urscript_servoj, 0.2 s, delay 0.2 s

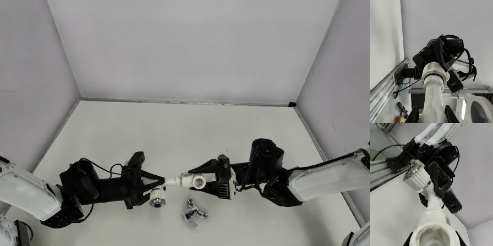R joints 48 93 32 56 -50 -55, 164 -23 198, -14 99 -6, 62 14 77, 38. L joints -54 88 15 77 27 -92, 151 61 192, 16 -99 4, 0 4 100, 27. Camera -165 -2 682, 75 1 -66, 3 -100 2
servoj([0.8410, 1.6316, 0.5623, 0.9723, -0.8648, -0.9592]) # right
rq_move(154) # right
servoj([-0.9431, 1.5433, 0.2536, 1.3375, 0.4733, -1.6118]) # left
rq_move(182) # left

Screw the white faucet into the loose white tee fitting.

servoj([0.7711, 1.5451, 0.4966, 0.9505, -0.9416, -1.1220]) # right
rq_move(255) # right
servoj([-0.9409, 1.5362, 0.2637, 1.3429, 0.4778, -1.6073]) # left
rq_move(255) # left
